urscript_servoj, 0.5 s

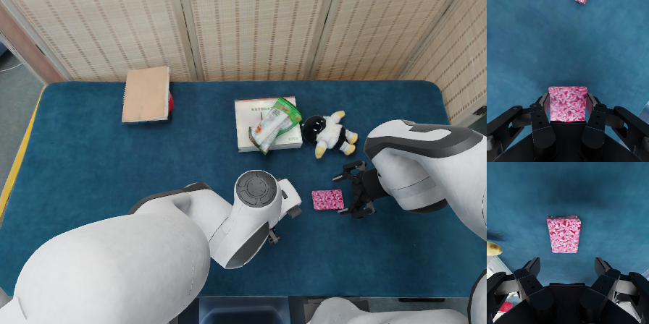R joints 12 -2 -32 -159 43 137 -11, 331 -287 80, 1 51 -86, -100 1 0, 81. L joints -40 4 -10 -155 -9 161 -22, 267 -72 72, -1 -8 -100, -90 -43 5, 53. Camera 131 -23 871, 37 -1 -93, -6 -100 -2
servoj([0.2050, -0.0410, -0.5570, -2.7729, 0.7510, 2.3968, -0.1979]) # right
rq_move(11) # right
servoj([-0.6929, 0.0660, -0.1766, -2.7066, -0.1573, 2.8177, -0.3890]) # left
rq_move(95) # left

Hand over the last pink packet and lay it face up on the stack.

servoj([0.1580, -0.0376, -0.6119, -2.7308, 0.8167, 2.1212, -0.3068]) # right
servoj([-0.7490, -0.0949, -0.1817, -2.7824, -1.2756, 2.8988, 0.7064]) # left
rq_move(140) # left
